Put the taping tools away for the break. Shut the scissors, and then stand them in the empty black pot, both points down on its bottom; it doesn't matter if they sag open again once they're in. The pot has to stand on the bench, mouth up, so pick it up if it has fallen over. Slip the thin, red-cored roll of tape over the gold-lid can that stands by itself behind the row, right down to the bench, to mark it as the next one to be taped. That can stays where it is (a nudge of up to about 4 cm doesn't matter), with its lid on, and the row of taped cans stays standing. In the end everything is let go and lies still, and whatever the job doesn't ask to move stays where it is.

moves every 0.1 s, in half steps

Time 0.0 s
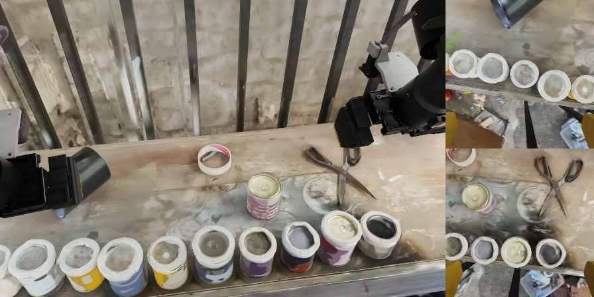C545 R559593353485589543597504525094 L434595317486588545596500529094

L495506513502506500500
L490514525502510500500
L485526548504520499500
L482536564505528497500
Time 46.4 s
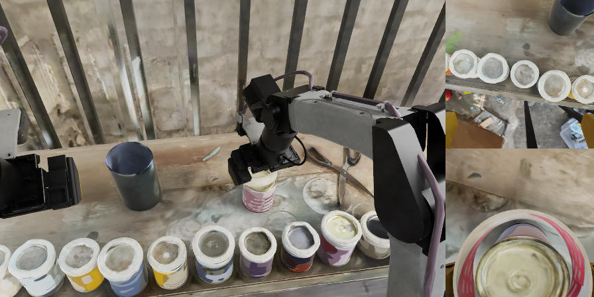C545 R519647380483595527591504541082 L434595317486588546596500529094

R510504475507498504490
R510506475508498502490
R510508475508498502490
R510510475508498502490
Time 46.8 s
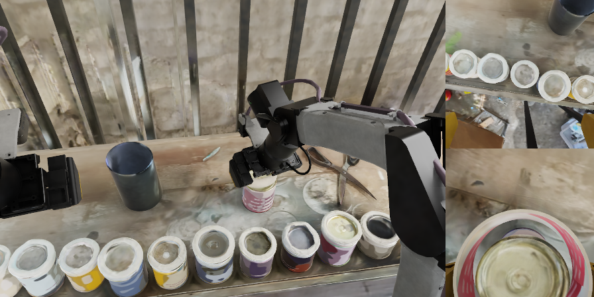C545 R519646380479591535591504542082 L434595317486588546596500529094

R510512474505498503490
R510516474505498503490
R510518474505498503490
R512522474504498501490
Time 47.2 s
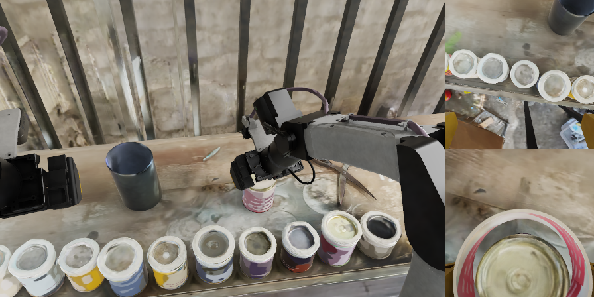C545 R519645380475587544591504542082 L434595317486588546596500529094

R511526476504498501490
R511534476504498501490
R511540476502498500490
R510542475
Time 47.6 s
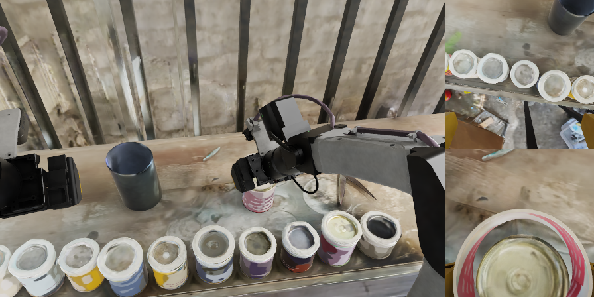C545 R519645380472581551590505542082 L434595317486588546596500529094

R510546475493498494490
R509550477491498494490
R511550476489498494490
R512550474487498493490
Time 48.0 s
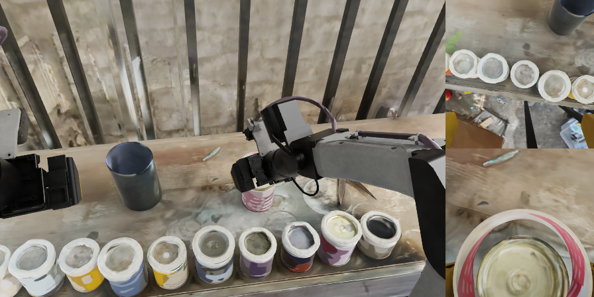C545 R519644380471579553590505542082 L434595317486588546596500529094

R512552474485498493490
R512550474485498493490
R510550474485498493490
R510550472485498493490
R510550474485498493490
R512550474485498493490
R512550474485498493490
R512550474485498493490
R510550474485498493490
R510550472485498493490
R510550474485498493490
R500500500500500500490
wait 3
R496484507502500500490
R490466516
R490456518498500500490
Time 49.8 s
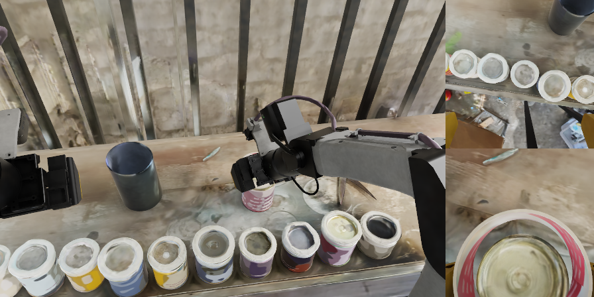C545 R519644380472581552590505542082 L434595317486588546596500529094

R489448520496500499490
R487448520491500496490
R487452520485500493490
R487462524482500490490
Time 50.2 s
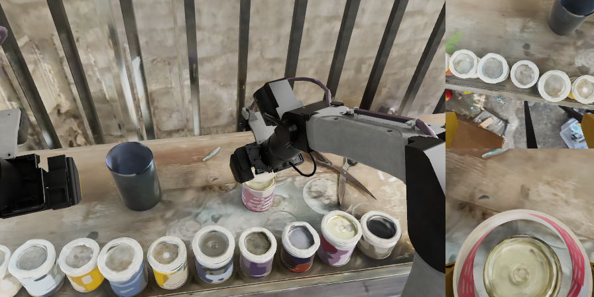C545 R518641381477588541591504542082 L434595317486588546596500529094

R487468524480500489490
R487472524480500489490
R485472521478500489490
R485476519481500492490
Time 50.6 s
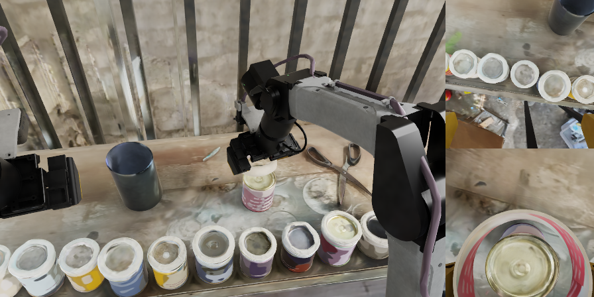C545 R518640382485596524591504541082 L434595317486588546596500529094

R485480519487500493490
R490490510495498497490
R493496505
R496498499502498500490
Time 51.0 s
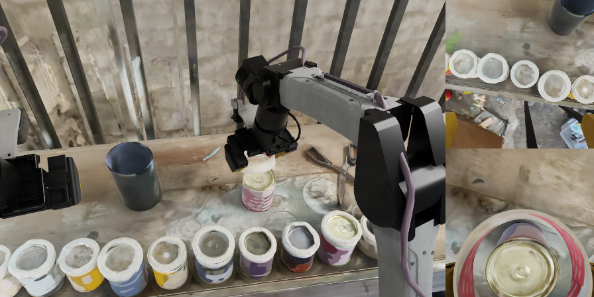C545 R517641383488598518591504540082 L434595317486588546596500529094

R497502495
R500508490498498500490
R501508488
R500504492
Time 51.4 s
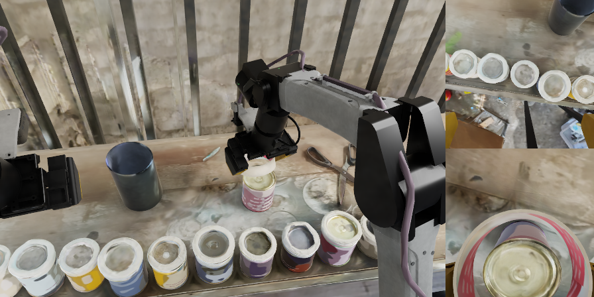C545 R518643382488598517591504540082 L434595317486588546596500529094

R499502494504498501490
R499496494
R499490494
R497482497
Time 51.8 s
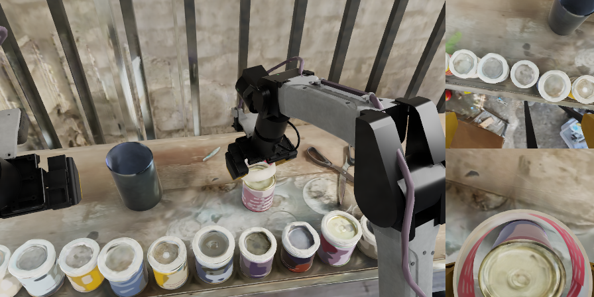C545 R518646382489598517591504540082 L434595317486588546596500529094

R497480497505498503490
R497480497
R498480498
R498476500
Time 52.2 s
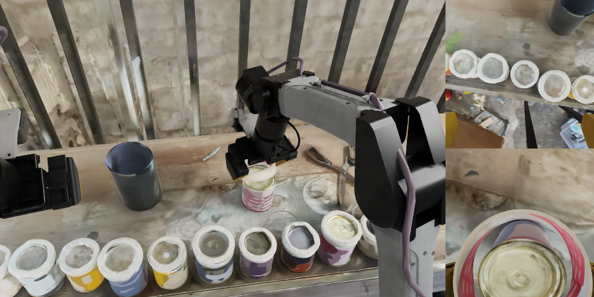C545 R518645382488598517591504540082 L434595317486588546596500529094

R496480499
R498488500
R498496500
hold
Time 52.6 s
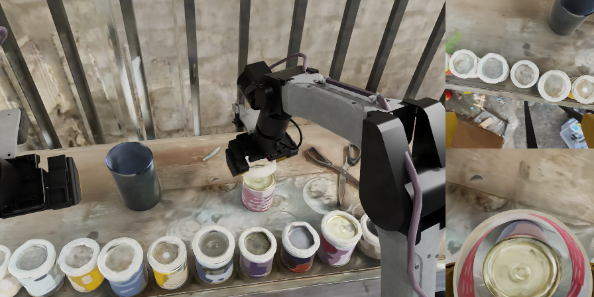C545 R518643382487597519591504540082 L434595317486588546596500529094

hold
R498504498
R500506498
R501512494
R502514492
R505512489
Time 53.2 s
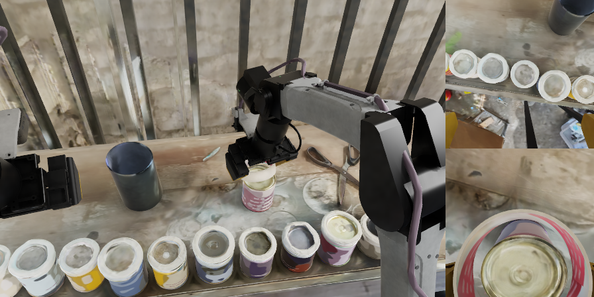C545 R518645381488597519591504541082 L434595317486588546596500529094

R505506487
R506500489502500498490
R506498489
R506498489
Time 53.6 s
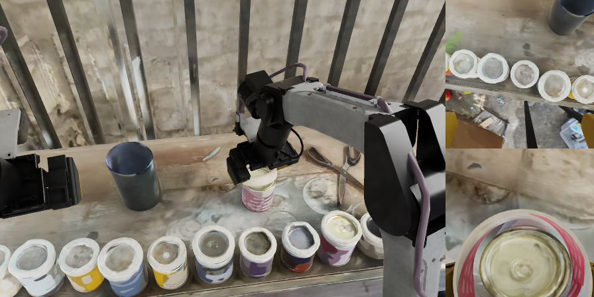C545 R519646379487597519591504541082 L434595317486588546596500529094

R506500491
R506500493
R506502493
R505500495
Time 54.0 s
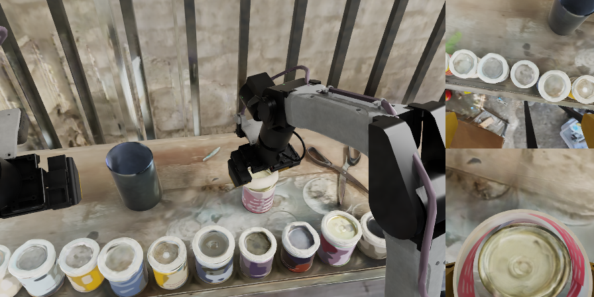C545 R519646377487597519591504541082 L434595317486588546596500529094

R505500497
hold
hold
R502498498502500500490
R503498497
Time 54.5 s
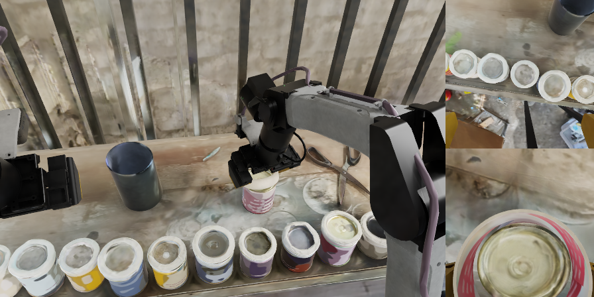C545 R519646377487597519591504541082 L434595317486588546596500529094

R505498495506500501490
R505500495506500501490
R506502493508500502490
R505502495508500502490
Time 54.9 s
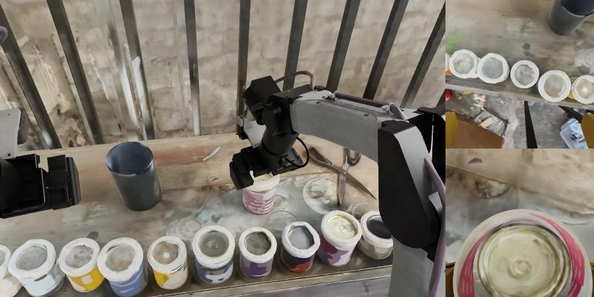C545 R520646376485596523591504541082 L434595317486588546596500529094

R505502495508500502490
R505504495508500502490
R505504495508500502490
R505504495508500502490
